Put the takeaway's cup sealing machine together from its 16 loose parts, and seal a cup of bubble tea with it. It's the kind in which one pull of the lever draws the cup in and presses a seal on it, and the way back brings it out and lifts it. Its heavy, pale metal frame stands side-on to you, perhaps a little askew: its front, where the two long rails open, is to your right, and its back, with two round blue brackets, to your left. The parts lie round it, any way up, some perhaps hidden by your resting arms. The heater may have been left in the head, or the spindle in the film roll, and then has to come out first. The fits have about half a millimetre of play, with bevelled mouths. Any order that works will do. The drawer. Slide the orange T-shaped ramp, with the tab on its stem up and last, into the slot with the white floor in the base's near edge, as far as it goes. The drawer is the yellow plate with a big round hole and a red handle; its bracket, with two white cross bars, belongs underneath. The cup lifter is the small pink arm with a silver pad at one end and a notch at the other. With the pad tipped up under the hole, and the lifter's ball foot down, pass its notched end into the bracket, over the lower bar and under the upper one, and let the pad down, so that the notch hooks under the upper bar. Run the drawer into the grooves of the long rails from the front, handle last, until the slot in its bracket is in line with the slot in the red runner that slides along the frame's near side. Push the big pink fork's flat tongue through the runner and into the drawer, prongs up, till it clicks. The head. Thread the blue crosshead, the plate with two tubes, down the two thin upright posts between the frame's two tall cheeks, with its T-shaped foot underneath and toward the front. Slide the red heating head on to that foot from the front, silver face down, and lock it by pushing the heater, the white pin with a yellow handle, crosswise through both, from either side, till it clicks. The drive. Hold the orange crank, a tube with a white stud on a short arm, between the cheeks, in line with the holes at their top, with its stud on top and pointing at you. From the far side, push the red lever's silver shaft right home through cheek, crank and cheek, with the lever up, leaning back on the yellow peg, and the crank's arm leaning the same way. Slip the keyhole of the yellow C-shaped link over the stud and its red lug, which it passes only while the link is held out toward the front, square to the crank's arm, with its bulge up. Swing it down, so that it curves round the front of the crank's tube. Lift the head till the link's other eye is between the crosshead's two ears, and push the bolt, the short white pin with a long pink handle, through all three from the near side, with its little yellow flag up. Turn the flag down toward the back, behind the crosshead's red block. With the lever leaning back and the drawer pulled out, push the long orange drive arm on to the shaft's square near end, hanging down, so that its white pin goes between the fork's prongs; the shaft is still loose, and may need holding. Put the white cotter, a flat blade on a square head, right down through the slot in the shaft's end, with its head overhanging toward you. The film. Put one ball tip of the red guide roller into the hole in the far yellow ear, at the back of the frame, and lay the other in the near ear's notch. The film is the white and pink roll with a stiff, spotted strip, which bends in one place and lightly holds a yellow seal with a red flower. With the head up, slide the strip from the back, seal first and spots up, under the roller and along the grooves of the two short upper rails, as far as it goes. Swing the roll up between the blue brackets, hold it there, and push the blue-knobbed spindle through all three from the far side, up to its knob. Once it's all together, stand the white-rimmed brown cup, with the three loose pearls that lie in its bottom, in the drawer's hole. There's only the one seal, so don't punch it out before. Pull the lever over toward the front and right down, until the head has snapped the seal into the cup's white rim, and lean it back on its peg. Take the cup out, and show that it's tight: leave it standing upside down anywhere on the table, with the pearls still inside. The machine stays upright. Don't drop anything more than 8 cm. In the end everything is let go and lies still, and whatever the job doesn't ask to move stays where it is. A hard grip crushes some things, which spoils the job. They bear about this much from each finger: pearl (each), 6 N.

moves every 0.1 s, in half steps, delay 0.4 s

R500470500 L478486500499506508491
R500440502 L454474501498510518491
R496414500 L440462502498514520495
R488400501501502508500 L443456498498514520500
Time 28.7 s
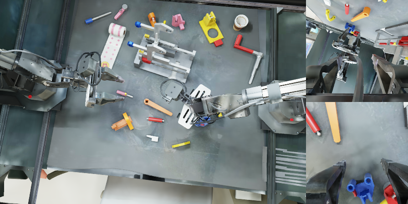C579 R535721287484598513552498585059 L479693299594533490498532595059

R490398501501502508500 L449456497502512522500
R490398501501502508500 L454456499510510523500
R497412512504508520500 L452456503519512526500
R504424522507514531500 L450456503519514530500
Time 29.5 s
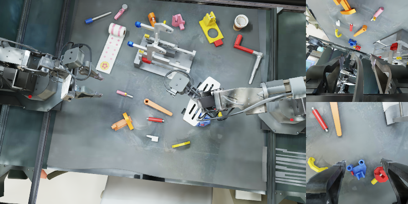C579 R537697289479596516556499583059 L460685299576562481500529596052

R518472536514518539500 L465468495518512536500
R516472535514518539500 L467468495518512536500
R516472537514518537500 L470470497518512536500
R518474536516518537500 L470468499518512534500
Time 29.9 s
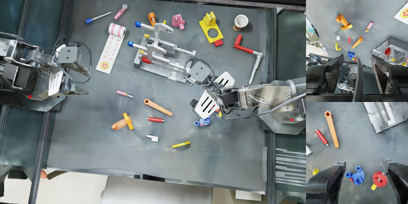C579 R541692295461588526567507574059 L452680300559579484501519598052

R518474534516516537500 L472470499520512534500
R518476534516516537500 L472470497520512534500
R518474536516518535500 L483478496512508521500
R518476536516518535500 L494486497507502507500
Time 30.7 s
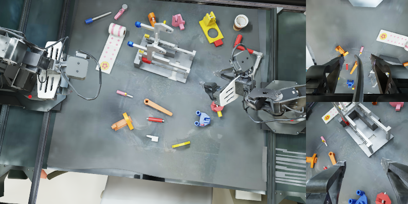C579 R548685307437559551576532556059 L442674300521598498507501600052

R512484523512512519500 L504490496
R512484523512512521500 L504490496
R506490518509506513500 L506490495
R505492514509506509500 L506490495
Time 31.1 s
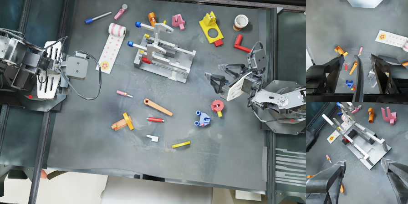C579 R551682312434544560575542551059 L442674300521598498507500600052

R505492514507506509500 L503490494
R506492516507508509500 L506490495
R505492514507508511500 L504490496
R505492514509508511500 L504490496
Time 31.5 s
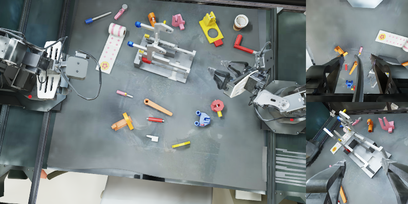C579 R552680315433535566573548549059 L442674300521598498507500600052

R505494512509506509500 L506490495
R503496508506504503500 L504490496
L504490496
L504490496
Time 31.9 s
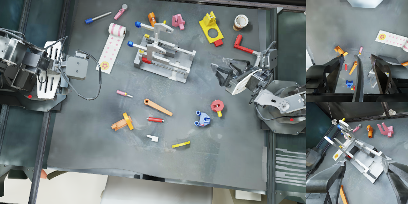C579 R554678317434529570572552546059 L442674300521598498507500600052

L506490495
L506490495
L504490496
L504490496
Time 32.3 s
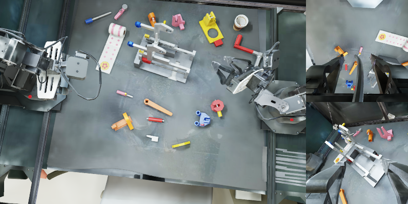C579 R554678318435526571572553545059 L442674300521598498507500600052

L504490496
L506490495
L506490495
L504490496
L504490496
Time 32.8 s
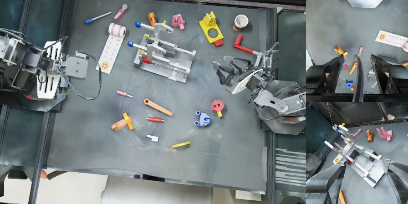C579 R554678318435526572572552546059 L442674300521598498507500600052

L506490495
L506490495
L506490495
L504490496
L504490496
L504492496
L504492496
L504492496
L504492496
L502494496
L502494496
L502494498
L504494498
R489498493507504489500 L502494498
R477496486514508477500 L504494498
R457490472517512468500 L502494498
R442486462517514468500 L502494498
R435484456515514470500 L502494498
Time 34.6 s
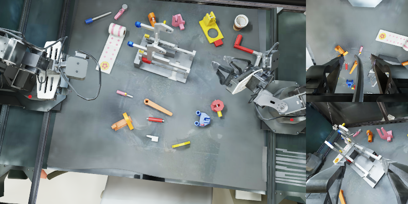C579 R554678318437526573573550546059 L442673300522598498507500600052

R437484458514512475500 L504494498
R451486469510510481500 L502494498
R457486472509508485500 L502494498
R463486476509508485500 L504494498
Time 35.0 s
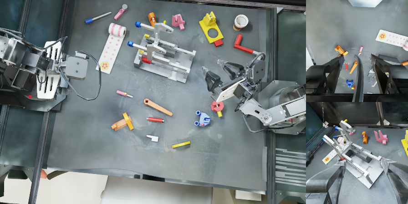C579 R545677312448529580585528545059 L442673300522598498507500600052

R470486479507508487500 L504494498
R476486482505506491500 L502496498
R480488486503504494500 L502494498
R487490491 L502494498
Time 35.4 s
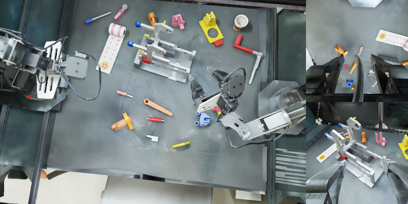C579 R536675307456530585590514542059 L442673300522598498507500600052

R491490493504504496500 L502494498
R491490493505504491500 L504494498
R489488491505506489500 L504494498
R489488489505506489500 L502494498
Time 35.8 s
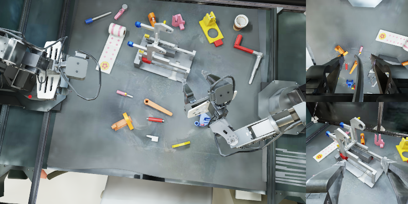C579 R533674305460529587592507540059 L442673300522598498507500600052

R489488491505506491500 L502494498
R493488493 L504494498
R496490496 L504494498
R498490498 L504494498
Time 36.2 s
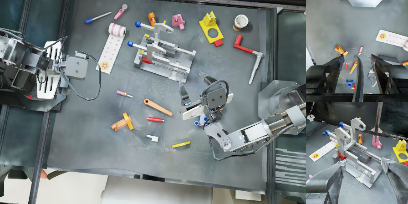C579 R531674304465529589593498537059 L442673300522598498507500600052

R500490498 L502494498
R502490498 L502494498
R500488498 L502494498
R500490498 L502494498
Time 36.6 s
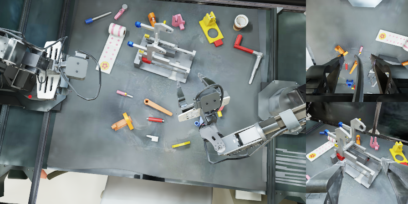C579 R530674303467528590593495535059 L442673300522598498507500600052

R500490498 L502494498
R500490498 L504494498
R500490498 L504494498
R500490498 L502494498
R502488498 L502494498
R502490500 L504494498
R502492498 L504494498
R502490500 L504494498
R502490500 L502494498
R502490500 L502494498
R502490500 L504494498
R502490500 L502494498
R502492500 L502494498
R500492500 L504494498
R500494500 L504494496
R500494500 L502494498
R500494500 L502494498
R500496500 L504494498
R500496500 L504494498
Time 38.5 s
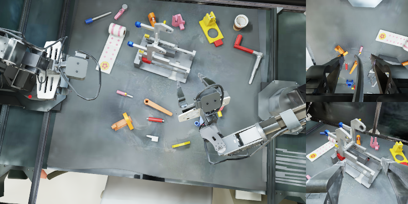C579 R530673303467528590593495535059 L442673300522598498507500600052

R481510494507506491500 L502494498
R463524488517514484500 L502494498
R450538483524520477500 L504494498
R448544483526522477500 L504494498
R465528491517514486500 L504494498
R469522495515512488500 L502494498
R469520495515512488500 L502494498
R470524497517514486500 L502494498
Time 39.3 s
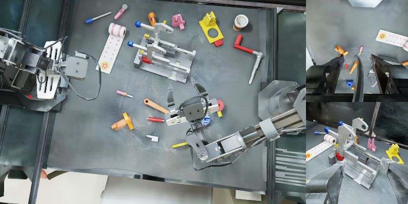C579 R522678299479520596595480525059 L442673300522598498507500600052

R480516504511510491500 L504494498
R483510508510510495500 L504494498
R482510506508510495500 L504494498
R484510506508510495500 L502494498
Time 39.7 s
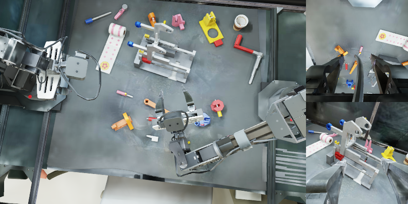C579 R517683296486513598594470517059 L442673300522598498507500600052

R489508507508508495500 L502494498
R489506507508506495500 L502494498
R489504507506506497500 L502494498
R489504507506508497500 L502494498
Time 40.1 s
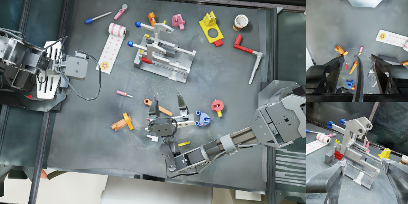C579 R514685295491509599593465512059 L442673300522598498507500600052

R489506507506508497500 L504494498
R493502509504506500500 L504494498
R497500512 L504494498
R499498512 L502494498
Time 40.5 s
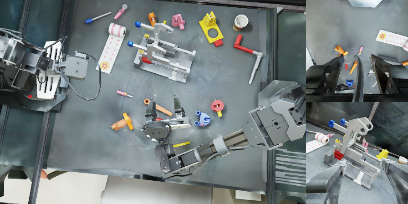C579 R512687294493505600592462508059 L442673300522598498507500600052

R499496512 L502494498
R499496512 L504494496
R499496510 L504494498
R501496512 L504494498
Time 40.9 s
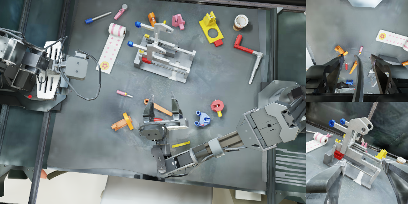C579 R511688294495504600592461506059 L442673300522597498507500600052

R499496512 L502494498
R499496512 L502494498
R501496512 L502494498
R501496510 L502494498
R501496512 L502494498
R499496510 L502494498
R501496512 L504494498
R499496512 L502496498
R501498510 L502496498
R501498510 L502496498
R499496512
R501496512 L502496498
R499496512 L502496498
R501498512 L502496498
R501498512 L502498498
R501494512
R499494512 L502496498
R499496512 L502496498
R523492508489492495490 L502496498
R545488504477484488490
R552480501473480489495 L513520485500492500486
R550476495475480490500 L525544469498484500486
R546484493477482490500 L530564459500482500492
R532488497483488494500 L519550470500488502500
R532490497485488493500 L519550472500488502500
R538490498483486492500 L525558469500482502500
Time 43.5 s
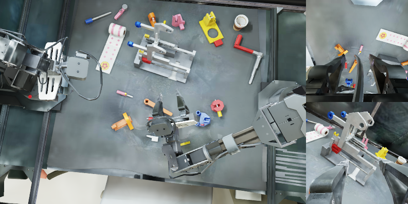C579 R518687295486517597587455520050 L444675298523597498502501600039

R544486498479484492500 L528568463502480502500
R532490497483488496500 L517550472502488500500
R534492499483490494500 L517550472502488500500
R538494496483488490500 L523558468502482502500
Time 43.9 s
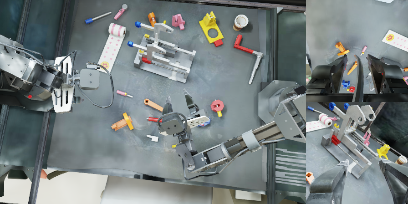C579 R524685294480528594582453532050 L449684292522597501490502600038

R544490496479484490500 L526566461500480502500
R532494497485488493500 L518548476502488500500
R532496497485488493500 L518548476502488500500
R538496496483486492500 L521556470502482500500
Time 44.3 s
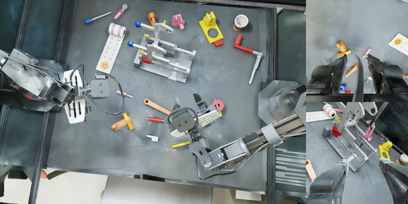C579 R530684293474539588577452543050 L454693286522597504479501598038

R544494496479484490500 L524566463500480500500
R532496495485490493500 L517546474500488500500
R532498497485490493500 L521542474500488500500
R538500494483486490500 L527548467500482500500
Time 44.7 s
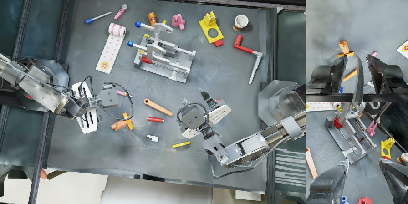C579 R536682292469549582570454554050 L459703280521598507468501595038

R544498494479484490500 L532556459500480498500
R532500495485490493500 L523538468500488498500
R542500494481486490500 L512514483
R553498491474480484500 L504500496
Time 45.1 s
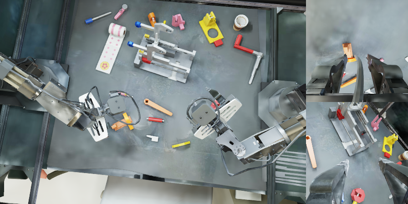C579 R542680291466559573563456564050 L463713275519598509458500591038

R563494490468476483500 L502494498
R567496491468476483500 L502494498
R567498491466476481500 L500494498
R567496491466478481500 L500494500
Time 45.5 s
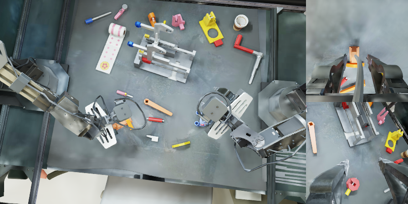C579 R549678290463570562553461576050 L465718272519598511453499588038

R567498491466480481500 L502492498
R567498491466480481500 L502492498
R544504494478488486500 L500492500
R538504494480490486500 L500494500
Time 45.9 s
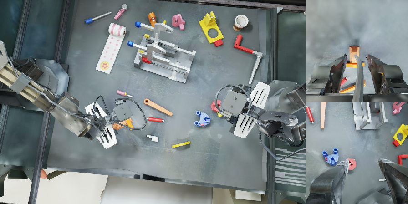C579 R561675287462584540534473590050 L465718272519598511453499588038

R537506492480486484500 L500494500
R540504496478488486500 L500492498
R524504496485496491500 L500494500
R518506494487498491500 L500494500
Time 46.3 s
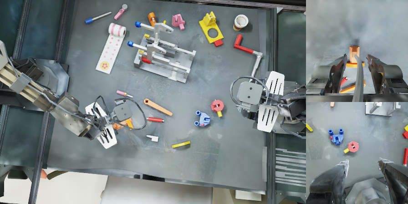C579 R570673286465591522520485597050 L465718272519598511453500588038

R518508494489494491500 L500492500
R518506496489496491500 L500494500
R514506497491496493500 L500494500
R512506497491496493500 L500494500
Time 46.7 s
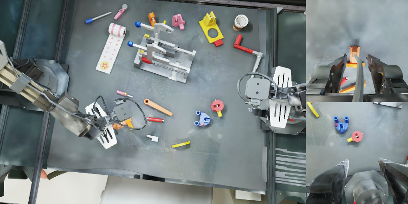C579 R576672285469594511513493599050 L465718272519598511453500588038

R510506497491496493500 L500494500
R510506497491498491500 L500494500
R510506495491498493500 L500494500
R502506496493500495500 L500494498
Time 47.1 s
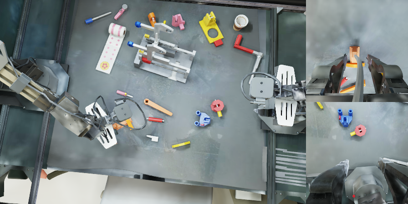C579 R580671285471596505508498600050 L465718272519598511453500588038

R498506498 L500494500
R494508499 L500494500
R494508499 L500494498
R494506499 L500494498
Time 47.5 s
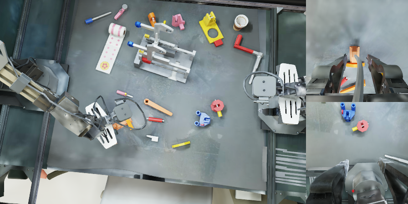C579 R582671285473596501506501600050 L465718272519598511453500588038

R494506499 L500494498
R492506499 L498494498
R492506497 L500494500
R494506499 L500494500
R494506499 L500494500
R494506499 L500494500
R494506499 L500494500
R494506499 L500494500
R492506499 L498496500
R494506499 L500494500
R492506499 L500494500
R492504499 L498496500
R494504499 L500494500
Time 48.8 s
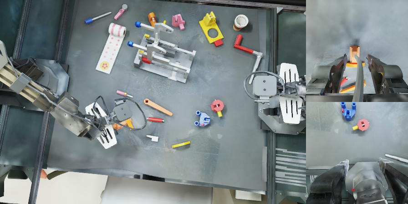C579 R582671285474597500506501600050 L466718272519598511453500588038

R494506499
R494504499 L500494500
R494504499 L500496500
R494504499 L500496500
R494506499
R494504499
R494504499 L500496500
R494504499
R494504499
R494504499
R494504499 L500504500
R494504499 L502512502
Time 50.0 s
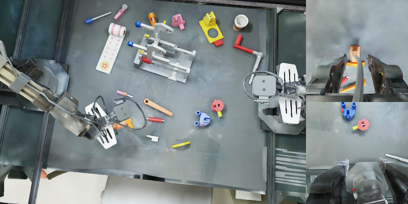C579 R582671285474597500506502600050 L466718271520598510453500588038

R494504499 L500516504
R494504499 L500520504
R494504499 L499526506
R494504499 L499526508
R494504499 L499526508
R494504499 L499528510
R494504499 L499528510
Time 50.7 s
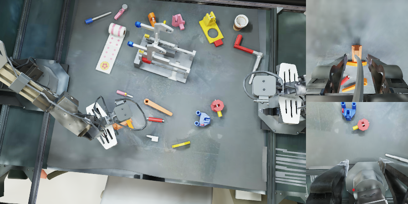C579 R582671285474597500506502600050 L467719271521597509453502588038

R494504499 L499528512502496502500
R496502500 L499528514
R496502500 L499526514
R494502501 L499528512
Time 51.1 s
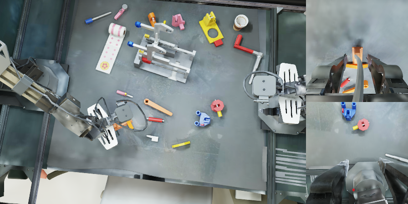C579 R582672285474597500506502600050 L467721270521597509454502589038

R496502498 L499528512
R496502500 L499526512
R496502498 L497522512
R496502498 L495518513
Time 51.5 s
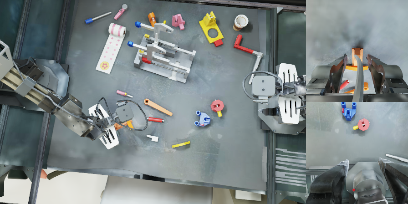C579 R582672285475597500506502600050 L468724271522597509453502588038

R496502498 L495514513
R496502498 L495512511
R496502500 L495512511
R496502500 L495512511
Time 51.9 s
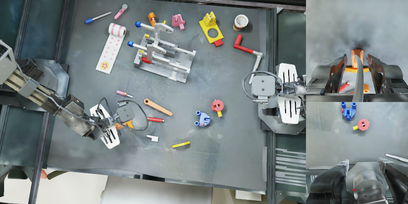C579 R582672285475597500506502600050 L468726271522597509453502588038

L495512511
L495512511
L495510511
L497510508
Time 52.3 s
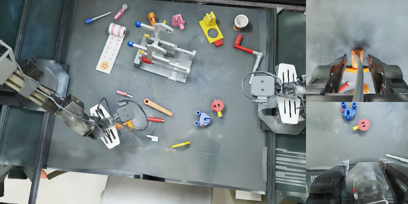C579 R582672285475597500506502600050 L468726271522597509453502588038

L497510508
L497508506
L497508506
L497508506
L497508506
L497508506
L497508506
L497508506
L497508506
L497508506
L497508506
L497508506
L498506504
L498506504
L498504504
L498504504502500500463
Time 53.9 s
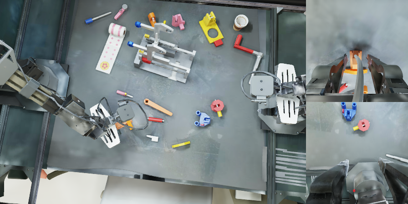C579 R581672285475597500506502600050 L468727272521597510453501588038

L498504504502500500463
L498504502502500502478
L498504502500500502490
L498504500500500502490
L498504500500498502490
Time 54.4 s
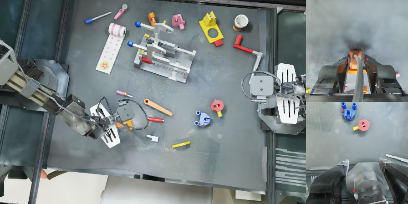C579 R581672285475597500506502600050 L468727272521597510453501588012

L496504502
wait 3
L496504500
L498504500
hold
hold
L498486500
L498468500
L506448501500494500490
L518432498498488496490
L541440512500478496490
